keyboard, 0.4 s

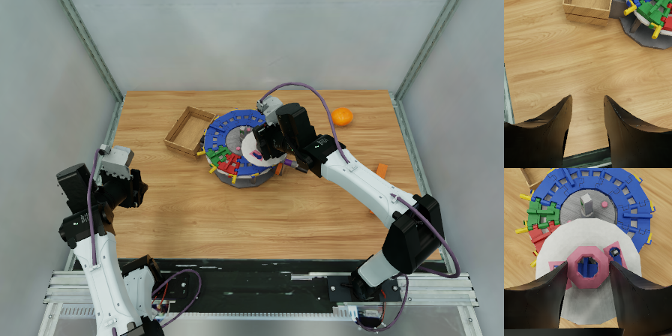R 27 722 504, -52 56 65, 79 1 62, 50. L -324 724 371, 20 54 82, 97 1 -25, 39. Camera 941, -2 86 50, 100 2 0

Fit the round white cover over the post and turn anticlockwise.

R> x16
